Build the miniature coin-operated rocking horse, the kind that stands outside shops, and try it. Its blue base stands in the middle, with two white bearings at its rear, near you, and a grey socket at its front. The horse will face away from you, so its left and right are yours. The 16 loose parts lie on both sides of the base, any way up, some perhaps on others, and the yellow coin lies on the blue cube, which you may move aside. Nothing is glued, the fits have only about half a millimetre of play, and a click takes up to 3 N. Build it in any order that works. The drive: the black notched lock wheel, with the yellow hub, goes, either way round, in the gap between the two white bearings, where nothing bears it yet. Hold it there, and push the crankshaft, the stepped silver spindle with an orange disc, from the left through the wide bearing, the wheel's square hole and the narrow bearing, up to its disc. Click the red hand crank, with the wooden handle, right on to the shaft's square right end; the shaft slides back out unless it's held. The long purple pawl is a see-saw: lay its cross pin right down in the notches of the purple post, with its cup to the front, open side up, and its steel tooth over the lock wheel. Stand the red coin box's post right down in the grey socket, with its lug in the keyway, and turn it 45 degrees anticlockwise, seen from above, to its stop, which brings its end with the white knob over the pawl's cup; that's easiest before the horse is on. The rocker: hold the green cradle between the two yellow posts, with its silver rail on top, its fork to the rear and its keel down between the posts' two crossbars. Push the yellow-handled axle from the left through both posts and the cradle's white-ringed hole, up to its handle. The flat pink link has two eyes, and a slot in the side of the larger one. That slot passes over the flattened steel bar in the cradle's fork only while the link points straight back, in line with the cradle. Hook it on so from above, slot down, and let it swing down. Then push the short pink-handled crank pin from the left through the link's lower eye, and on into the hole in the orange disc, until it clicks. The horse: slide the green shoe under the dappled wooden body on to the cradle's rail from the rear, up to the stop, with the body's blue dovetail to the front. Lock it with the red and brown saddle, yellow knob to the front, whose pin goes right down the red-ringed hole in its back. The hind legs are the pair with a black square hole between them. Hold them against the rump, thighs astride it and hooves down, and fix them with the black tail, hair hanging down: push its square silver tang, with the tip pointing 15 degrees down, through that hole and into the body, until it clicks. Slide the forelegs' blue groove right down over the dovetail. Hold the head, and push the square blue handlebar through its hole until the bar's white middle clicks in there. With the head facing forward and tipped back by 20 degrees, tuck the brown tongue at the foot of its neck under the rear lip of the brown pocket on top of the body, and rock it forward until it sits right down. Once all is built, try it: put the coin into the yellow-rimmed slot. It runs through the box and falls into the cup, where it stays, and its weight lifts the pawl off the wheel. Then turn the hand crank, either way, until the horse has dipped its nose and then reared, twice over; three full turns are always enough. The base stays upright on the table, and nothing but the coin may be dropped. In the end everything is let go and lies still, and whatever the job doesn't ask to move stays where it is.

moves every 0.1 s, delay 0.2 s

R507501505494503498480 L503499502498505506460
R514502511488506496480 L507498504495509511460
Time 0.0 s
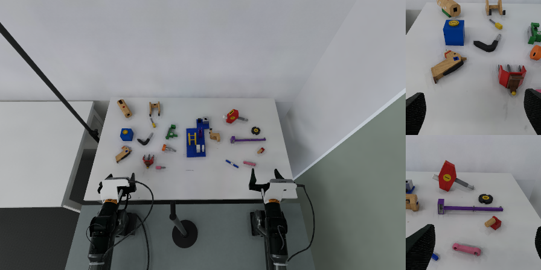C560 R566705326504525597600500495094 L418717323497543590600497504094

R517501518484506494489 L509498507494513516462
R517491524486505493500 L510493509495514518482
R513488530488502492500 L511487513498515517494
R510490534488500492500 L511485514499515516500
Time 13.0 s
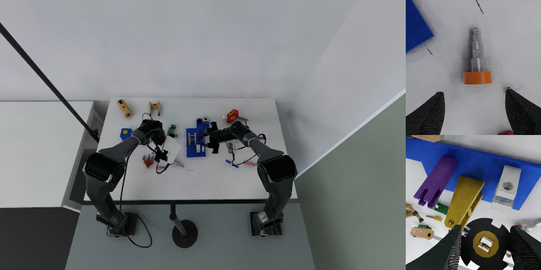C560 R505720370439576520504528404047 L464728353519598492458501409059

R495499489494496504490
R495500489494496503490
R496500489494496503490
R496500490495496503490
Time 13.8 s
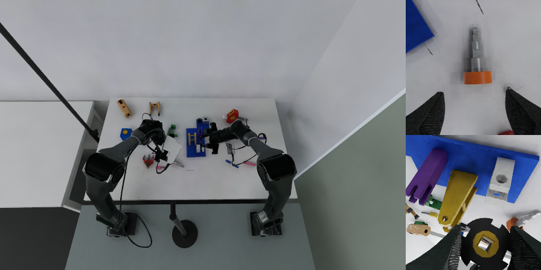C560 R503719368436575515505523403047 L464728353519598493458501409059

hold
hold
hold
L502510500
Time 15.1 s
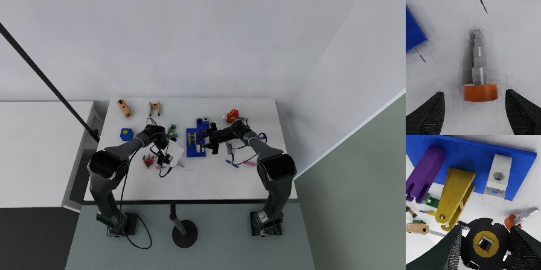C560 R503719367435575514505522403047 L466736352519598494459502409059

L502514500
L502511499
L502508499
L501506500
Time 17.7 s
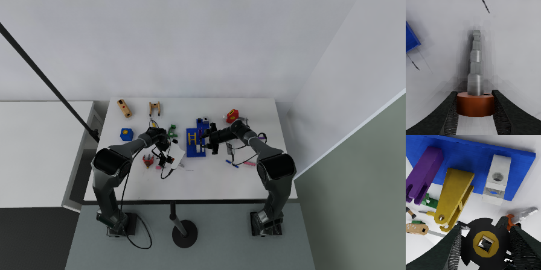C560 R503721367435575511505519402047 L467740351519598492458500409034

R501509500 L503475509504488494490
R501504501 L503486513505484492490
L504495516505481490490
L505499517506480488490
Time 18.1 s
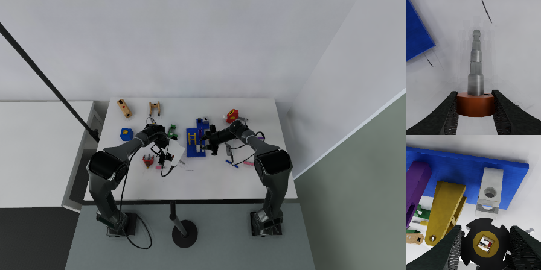C560 R503725367436576507505514401047 L468733353523597495466504406034

L506499520506480487490
L508499523507481487490
L506496519506487490490
L507496518505490493490
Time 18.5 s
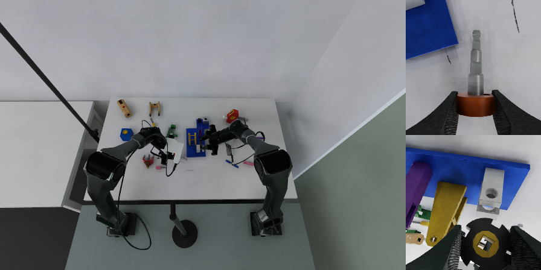C560 R503725367435576508505514401047 L470735356535594505486510401034

L508496516504492495490
L509497515504492496490
L509497515504493496490
L508496514503493496490
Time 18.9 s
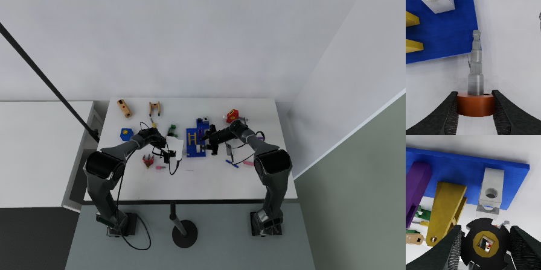C560 R503725367436576507506514401047 L471736360539591511495514401034

L507495511503495497490
L508494511503495497490
L509494512503495497490
L509494513503495497490
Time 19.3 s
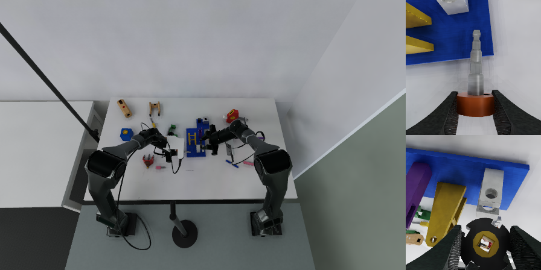C560 R503725367436576507506514401047 L473736362540591514500515401034

L507494511503496497490
L505493510503497498490
L504493508503498498490
L504493508503498499490
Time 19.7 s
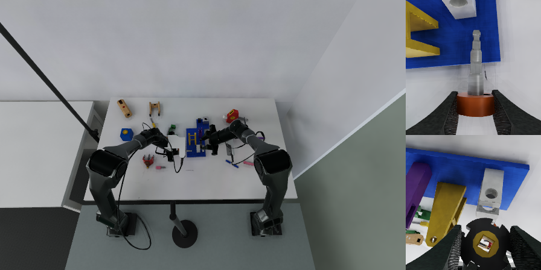C560 R503725367436576507506514401047 L474737363541590515503515401034

L503493508503498499490
L503493508503498499490
L502494506502499499490
L502496504
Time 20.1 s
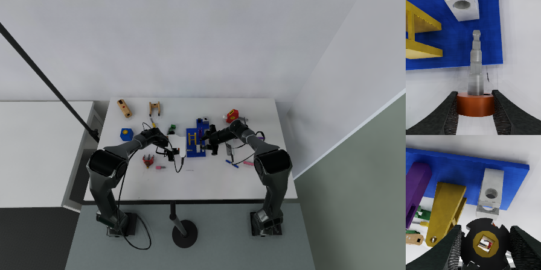C560 R503725367436576507506514401047 L475736364541590516504516401034

L501497502
hold
hold
hold
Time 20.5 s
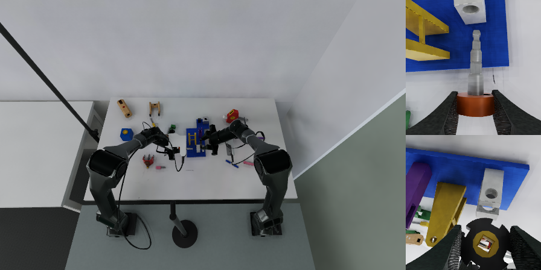C560 R503725367436576507505514401047 L475735365542589517505517402034

R500500501
R501501502501500501490
R501501502
hold
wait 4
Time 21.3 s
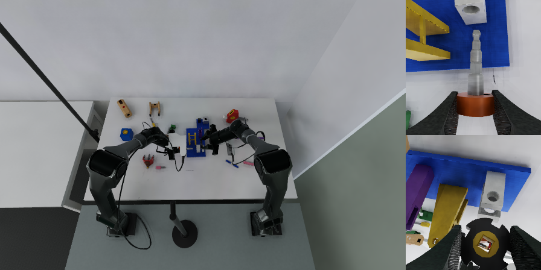C560 R504725368436576508506515401047 L475735365542589517505517402034

hold
hold
hold
R501503499
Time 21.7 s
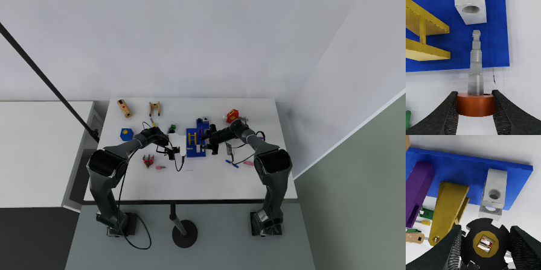C560 R504725368435576508506515401047 L475735365542589517505517402034

R501505500
R502506501
R502507502
R503507502
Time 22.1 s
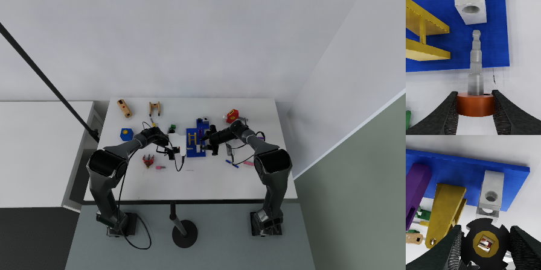C560 R504726367435576507506514401047 L475735365542589517505517402034

R502507502
R502505501
R501502501
R501502501
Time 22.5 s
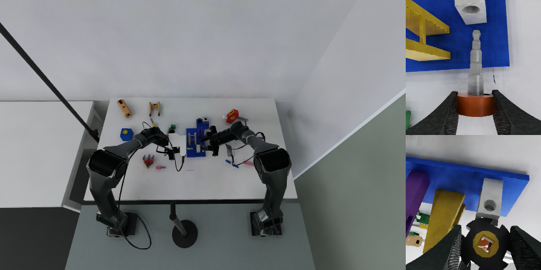C560 R504728367435575507506515401047 L475735365542589517505517402034

R501502501
R501502501
R501503501
R501502501
R501502501
R501502501
R501502501
R501502500
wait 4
R498501499
R496500498
R495500498
R494500498
R495501498
R495501499500499500490
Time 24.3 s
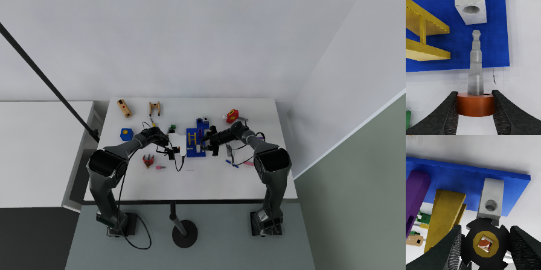C560 R504728368435575508505515401047 L475735365542589517505517402034

R496502498
R496500498
R496497498
R496497499
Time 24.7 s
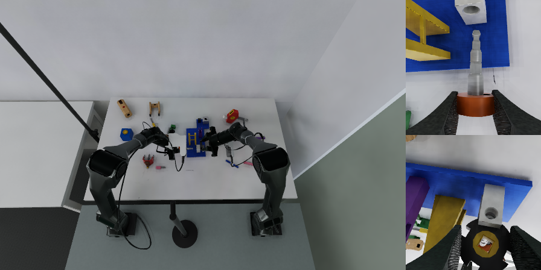C560 R504730368436576508505514401047 L475735365542589517505517402034

R496496499
R496495499
R496494499
R496494499
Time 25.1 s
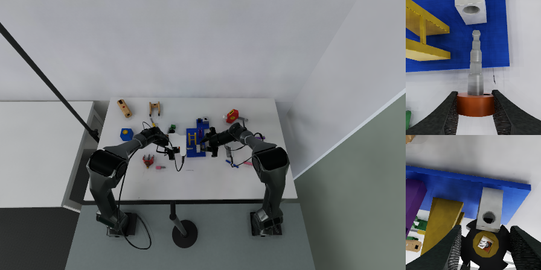C560 R504731368436576508506514401047 L475735365542589517505517402034

R496494499
R497494499
R497495499
R497495499
R498495499
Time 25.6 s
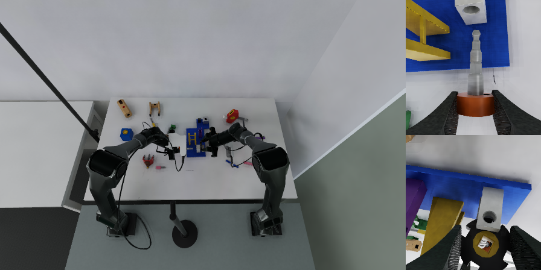C560 R504731368436576508506515401047 L475735365542589517505517402034

R498496499
R498496499
R498497499
R499498500
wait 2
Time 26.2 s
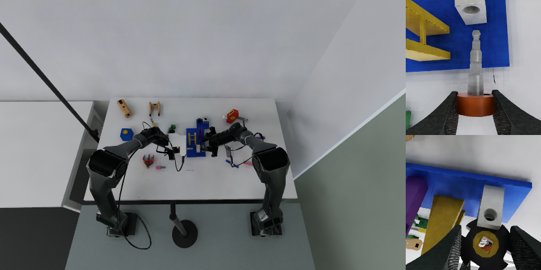C560 R503730368436576508506515401047 L475735365542589517505517402034

hold
hold
hold
hold
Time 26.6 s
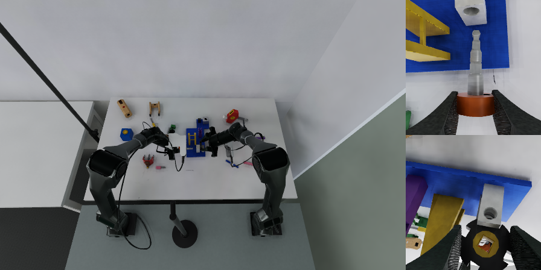C560 R503730367435576507506515401047 L475735365542589517505517402034

R500503500501500500490
R500506500502500500490
R501509500503500500490
R502510500503501499490
R503512500503501499490
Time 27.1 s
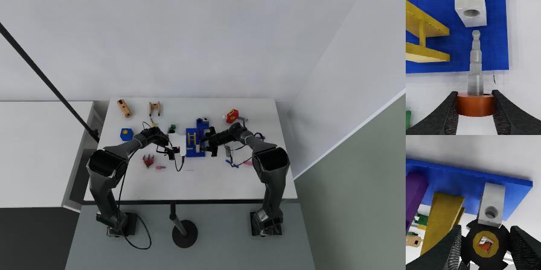C560 R503730368434575508507517402047 L475735365542589517505517402034

R503514501504502498490
R503515500504501498490
R503516500504502498490
R503517500504501498490
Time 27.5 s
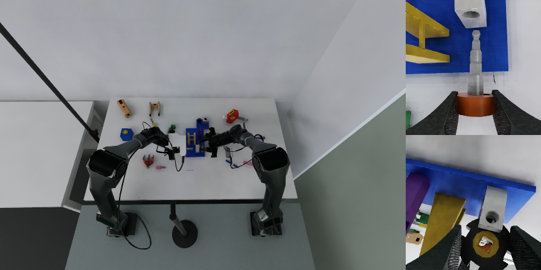C560 R502731368433574512506521402047 L475735365542589517505517402034

R504517500503501498490
R504515499502501497490
R503513498
R504512498499501497490
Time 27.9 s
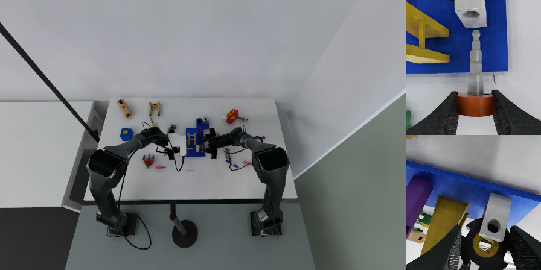C560 R502733368433572516505526403047 L475735365542589517505517402034

R504511497
R504511497
R504511497
R504509498
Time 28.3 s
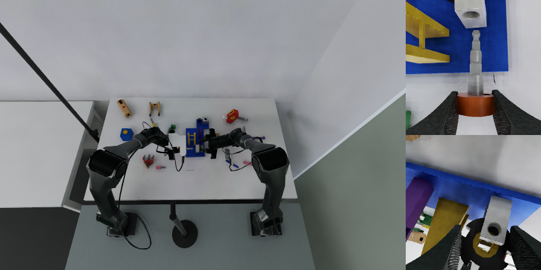C560 R502733368433573516505526404047 L475735365542589517505517402034

R503506499
R502503500
R502502500
hold
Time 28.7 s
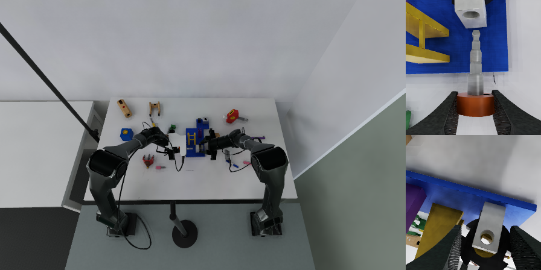C560 R503735367434574515505525403047 L475735365542589517505517402034

hold
R500501500
R499501500500501501490
hold
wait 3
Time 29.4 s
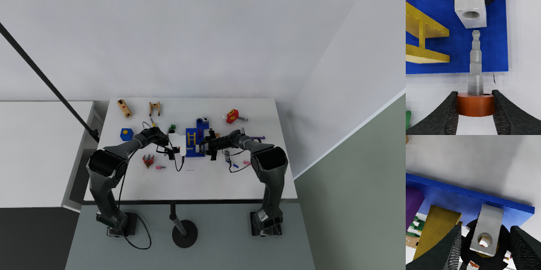C560 R503736367434574515505525403047 L475735365542589517505517402034

hold
hold
hold
hold
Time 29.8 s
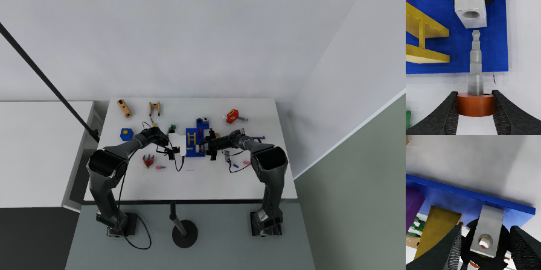C560 R503736367434574516504525403047 L475735365542589517505517402034

hold
L502500500496497500490
L505499501492495499490
L504499500493496500490
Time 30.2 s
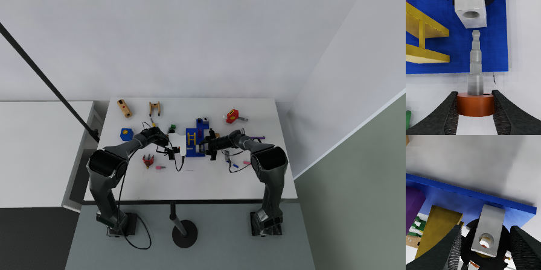C560 R503736368434573516504525403047 L475735365542589518506517402034

L501504498494498501490
L499507497496500501490
L499508497
L499507498
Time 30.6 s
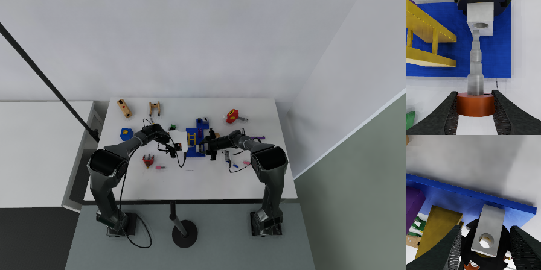C560 R503736368434573516504525403047 L477733366542589515509512401034

L499506498
L499505499
L499503499
hold
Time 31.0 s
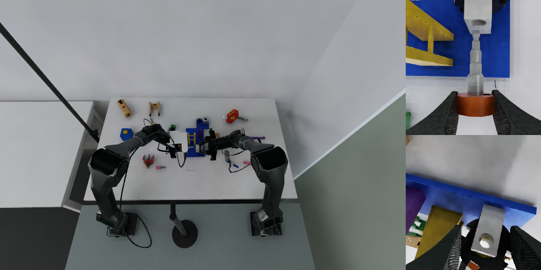C560 R503736368434573516504525403047 L476734365542590514509511401034

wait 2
L504501500
L507501500
L510500501
L512499502
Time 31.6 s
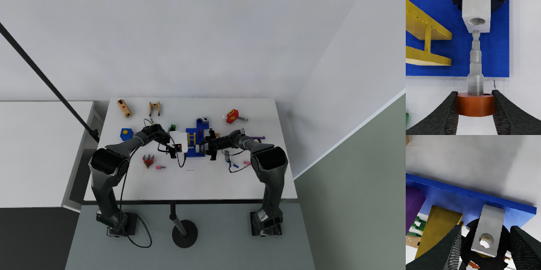C560 R503736368434573516504525403047 L477735365542590513508511401034

L512499502
L511499502
L511499501
L512499501
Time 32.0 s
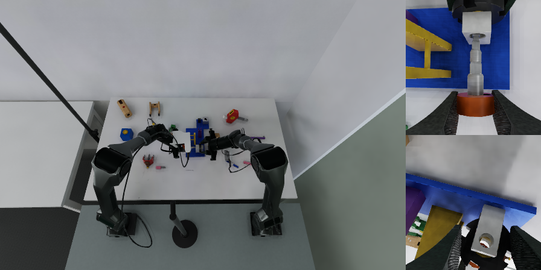C560 R503736368434573516504525403047 L481735366542590513508510401034

L511499501
L510498501
L508498501
L508498501
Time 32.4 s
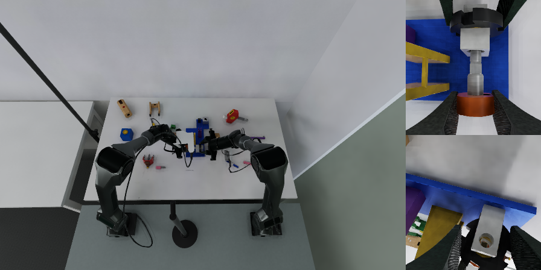C560 R503736368434573516504525403047 L484735365542590512508510401034

L509498501
L508498501
L505498501
L502498501
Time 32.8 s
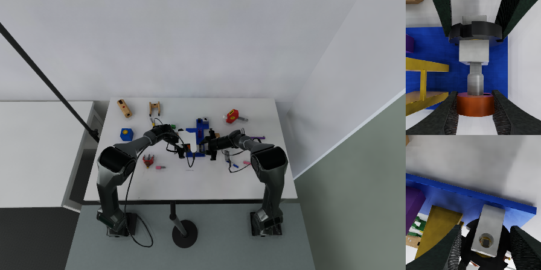C560 R502736368434573516504525403047 L486735365542590512508509401034

L502498501
L501498501
L501498501
L501498501
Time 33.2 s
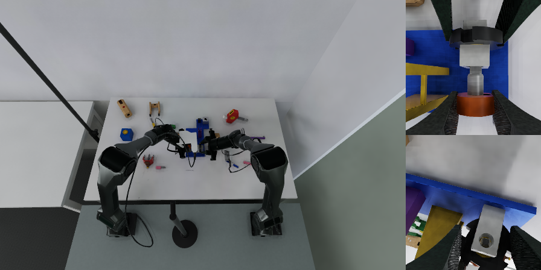C560 R503736368434573516504525403047 L487735366541590512509509401034

L501498501
L501498501
hold
hold
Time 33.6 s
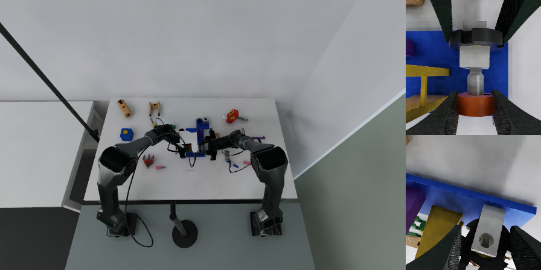C560 R503736368434573516504525403047 L487735365541590512509509401034

hold
L501499501501500499507
L502499500
L503499500
L505499501
L506499501
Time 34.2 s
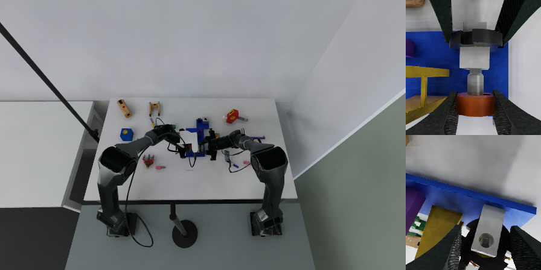C560 R503736368434573516504525403047 L487735366541590512508510401034

L507499501
L506499500
L505499500
L504499500
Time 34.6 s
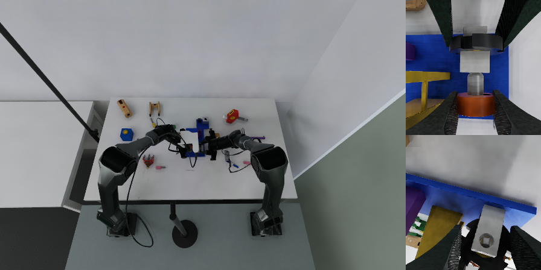C560 R503736368434573516504525403047 L488735366541590513508510401034

L504499500
L504499500
L503499500
L502499501
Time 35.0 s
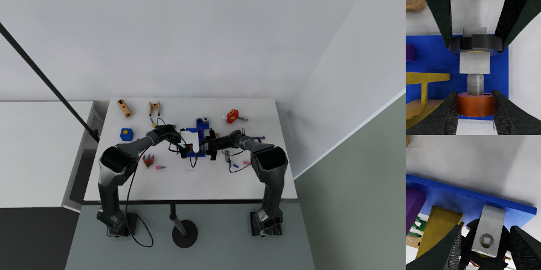C560 R503736368434573516504525403047 L489735366541590513508510401034

hold
hold
R500500500500500500514
R499500500500500500509
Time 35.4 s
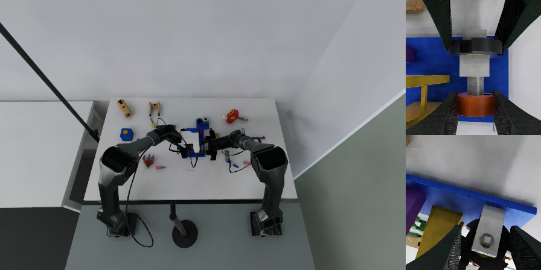C560 R503736368434573516504525403047 L489735366541590513508510401034

R500500500500500500507
hold
hold
hold
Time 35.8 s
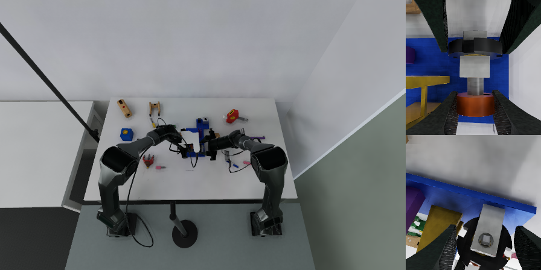C560 R502736367434573516504525403056 L489735366541590513508510401034

R501500500494500500500
R502500500487500499500
R503500500482501499500
R505501500480501498500
R505501499479500498500
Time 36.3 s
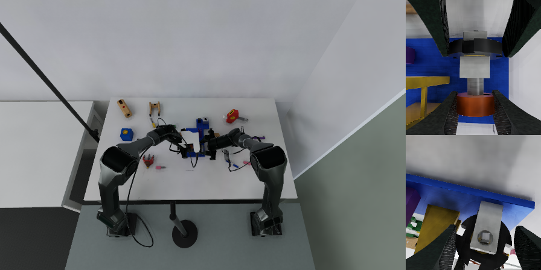C560 R502736367433574508504514401056 L489735366542590513509510401034

R504501499478500498500
R504500500485500498460
R504500500492501499460
R504500499497501499460
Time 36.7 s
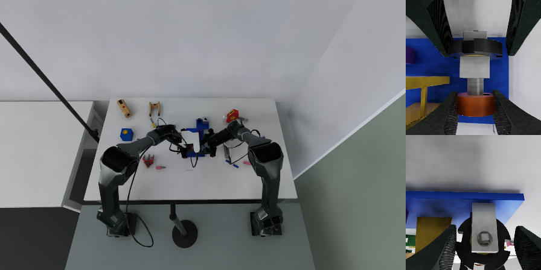C560 R502736367434575492504493400047 L489735366542590512508510401034

R504500500498501499460
R504500500498501500460
R504500500
R504500500
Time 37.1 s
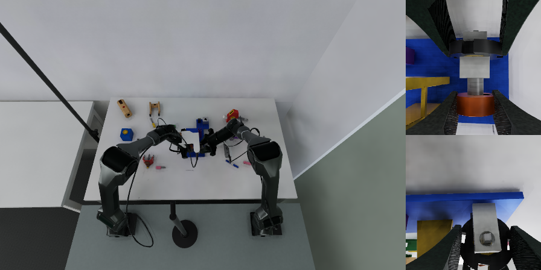C560 R502736367435575490504491400047 L489735366542590512508510401034

R503500500
R502500500
hold
hold
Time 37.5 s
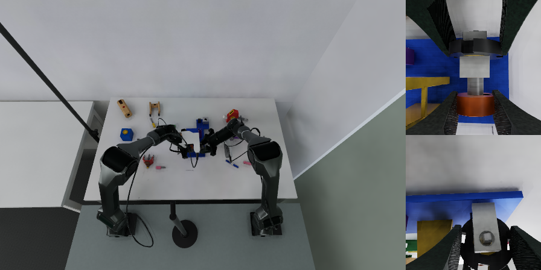C560 R502736367434575490504490401047 L490735365542590512508510401034

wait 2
R500500500506499500490
R498500500512498500490
R498500501518498500490
R497500502520498500490
R497500502521498500490
R497500502521498500490
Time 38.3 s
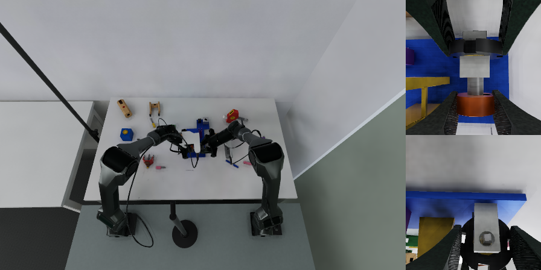C560 R503736367434575499505503400047 L490735365542590512508510401034

R497500502515499500490
R497500502509499499490
R497500501505499499490
R497500501504499499490
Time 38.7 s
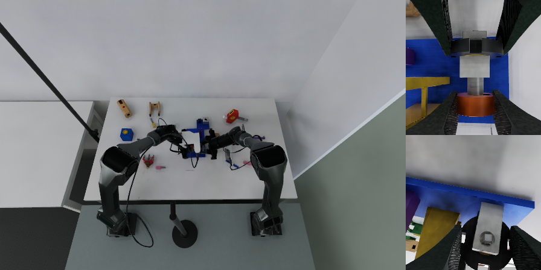C560 R503736367433574509506517402047 L490735365542590512508510401034

R497500501504500499490
R497500501503500499490
R497500501
R497500501
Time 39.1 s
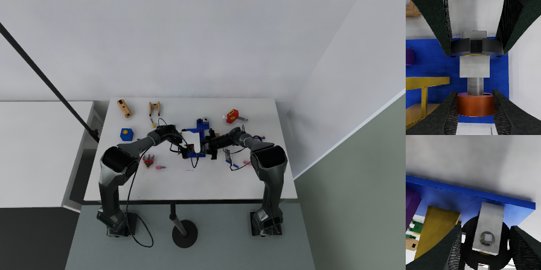C560 R503736367434574510507519402047 L490735365542590512508510401034

R498500501
R498500501
hold
hold
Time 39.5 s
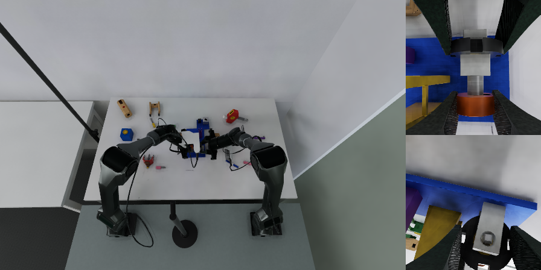C560 R502736367434574511507520402047 L490735365542590512508510401034

L504501498499500500500
L507501497497499499500
L507501496497499499500
L509501497500499499500
L512501498502500499500
L514501498
L516500498
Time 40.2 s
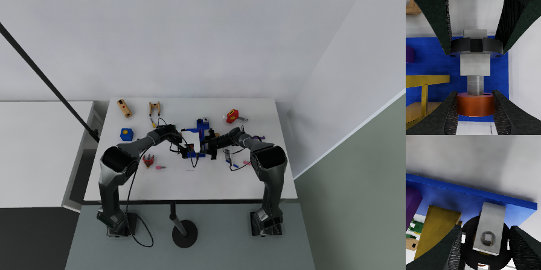C560 R502736367434574511507520402047 L490735365542590512508509401034

L515500498
L514500498
L513500498
L513500498
